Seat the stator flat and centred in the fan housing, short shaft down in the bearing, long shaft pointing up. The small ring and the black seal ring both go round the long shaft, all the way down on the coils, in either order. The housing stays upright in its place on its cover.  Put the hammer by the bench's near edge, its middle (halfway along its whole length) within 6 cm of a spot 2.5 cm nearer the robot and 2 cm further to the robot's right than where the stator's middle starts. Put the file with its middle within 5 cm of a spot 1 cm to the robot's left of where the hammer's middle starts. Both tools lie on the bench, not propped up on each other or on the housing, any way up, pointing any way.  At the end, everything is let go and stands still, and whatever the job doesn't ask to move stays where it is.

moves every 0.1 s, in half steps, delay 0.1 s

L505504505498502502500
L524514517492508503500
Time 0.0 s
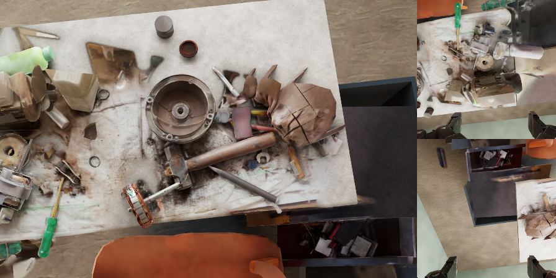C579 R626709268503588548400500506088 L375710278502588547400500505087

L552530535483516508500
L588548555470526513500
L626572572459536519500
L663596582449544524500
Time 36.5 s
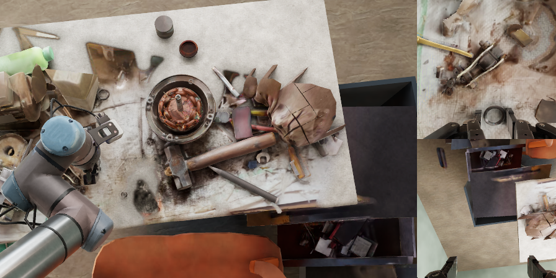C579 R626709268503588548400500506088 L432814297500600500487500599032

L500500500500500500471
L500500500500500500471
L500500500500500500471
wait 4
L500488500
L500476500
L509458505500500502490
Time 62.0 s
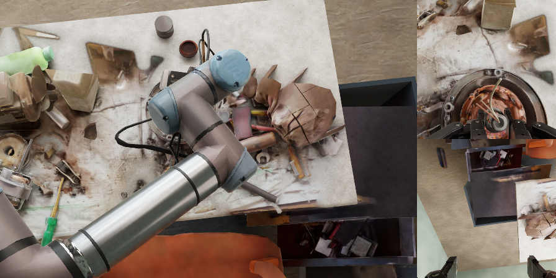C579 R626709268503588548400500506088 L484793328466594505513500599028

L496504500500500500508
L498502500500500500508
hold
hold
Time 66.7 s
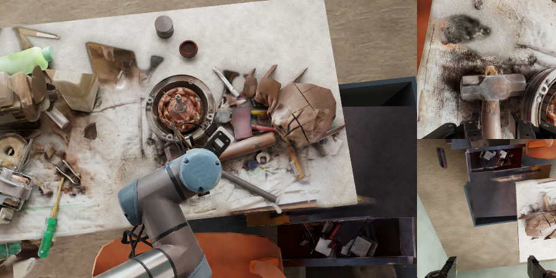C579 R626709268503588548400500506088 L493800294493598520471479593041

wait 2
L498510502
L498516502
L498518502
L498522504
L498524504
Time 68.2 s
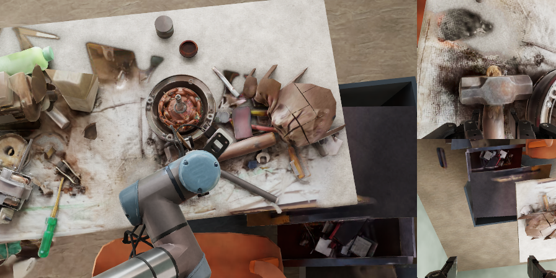C579 R626709268503588548400500506088 L492806295494598520470479593041

L498514504
L498514504
L498512502
L496512502
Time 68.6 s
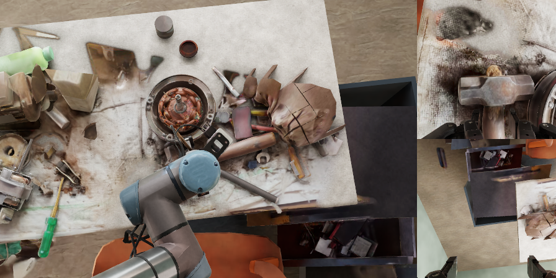C579 R626709268503588548400500506088 L492807295494598520470479593041

L496512502
L496510502
L498510502
L498510502
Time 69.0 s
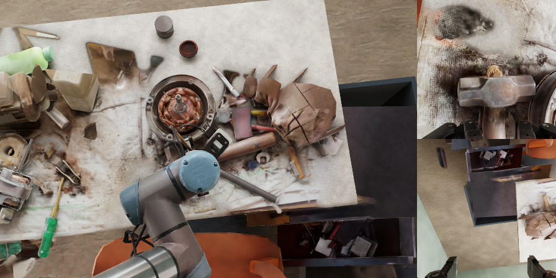C579 R626709268503588548400500506088 L492808295494598520470479593041

L498510504
L498510504
L498510504
L498510504
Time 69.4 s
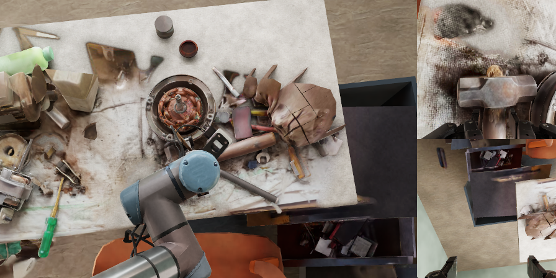C579 R626709268503588548400500506088 L492809295494598520470479593041

L498510502
L498508502
L498508502
L496506502
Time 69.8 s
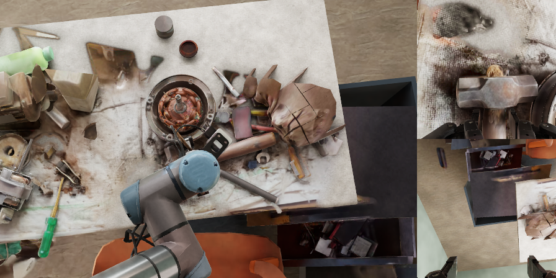C579 R626709268503588548400500506088 L492810295494598520470479593041

L496504502
L496504502
L498504502
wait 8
L500498500500502500460
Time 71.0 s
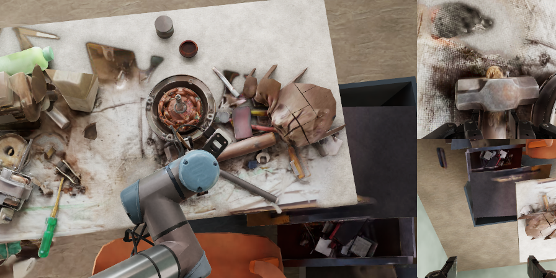C579 R626709268503588548400500506088 L492811296493598520471479593041

L500498500500502500460
L500498500500502500460
hold
L500498500500500498467
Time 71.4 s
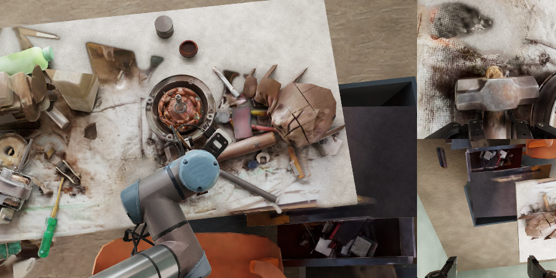C579 R626709268503588548400500506088 L492811296493598520471479593032

L500498500500500498468
L500498500500500498468
L500498498500500500468
hold
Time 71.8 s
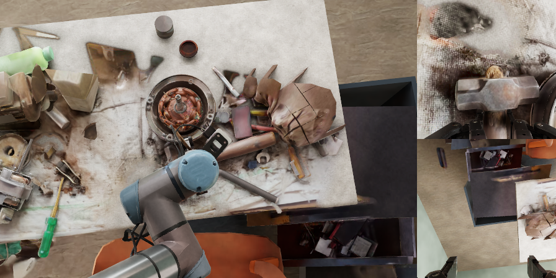C579 R626709268503588548400500506088 L492811296494598520471479593032

hold
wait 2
L502486500
L502474500
L489462491500502498490
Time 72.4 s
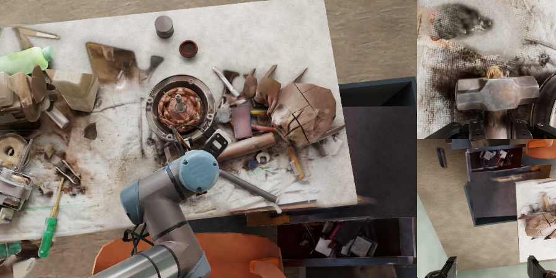C579 R626709268503588548400500506088 L491810295493598520472479594032

L476452483500506498490
L446440463500510498490
L420430444500516500490
L401420432500518500490
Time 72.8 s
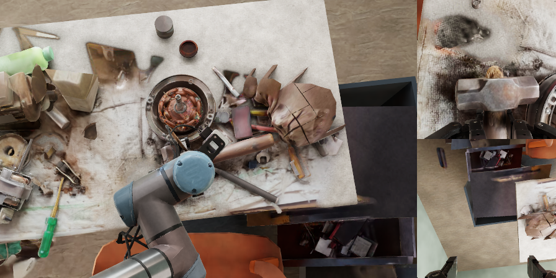C579 R626709268503588548400500506088 L489805293494598520473479594032

L390414424500522500490
L385412420500522500490
L381412417500524498490
L409434437500518498490
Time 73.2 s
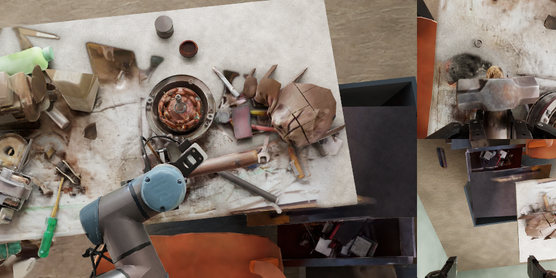C579 R626709268503588548400500506088 L476794285495598521481479596032

L437456456500512498490
L465476476500506500490
L481488488
L493496493
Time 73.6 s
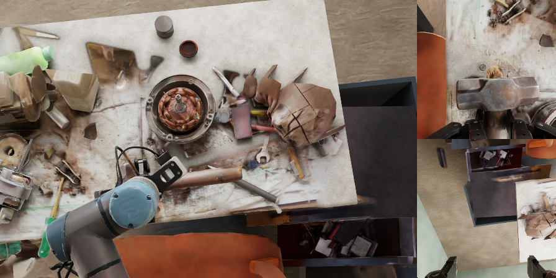C579 R626709268503588548400500506088 L467788279497598521487479597032

L496498498
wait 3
L481528488
L441584457
L398632427
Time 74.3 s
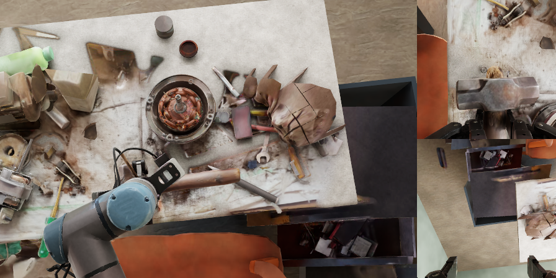C579 R626709268503588548400500506088 L466788278497598521487479597032

L383642419
L403612434
L433572456
L463538475
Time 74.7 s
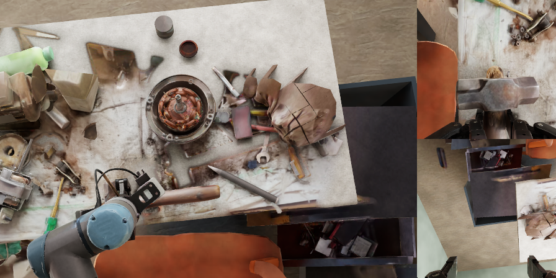C579 R626709268503588548400500506088 L454803269497598521487479597032

L481518488
L493508495
hold
hold
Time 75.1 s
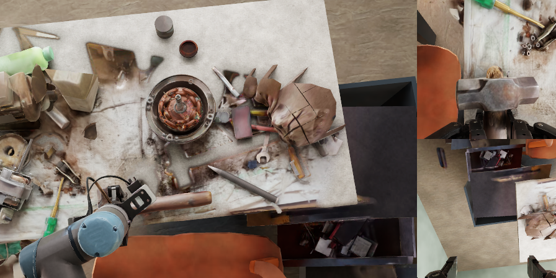C579 R626709268503588548400500506088 L451807267497598521487479597032

L504498502
L504496502
L504496502
L504504502
L504512502
L504516502
